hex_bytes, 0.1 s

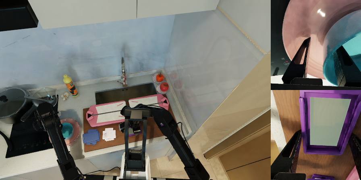R 14 1030 397, -1 100 0, -22 0 98, 66. L -511 1039 379, 1 100 -2, 100 -1 -5, 30. Camera 1071, 1 82 57, 100 -1 0

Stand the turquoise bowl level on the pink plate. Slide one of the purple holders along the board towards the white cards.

8008008008008008006FF7F68097927EC7F0808AC2
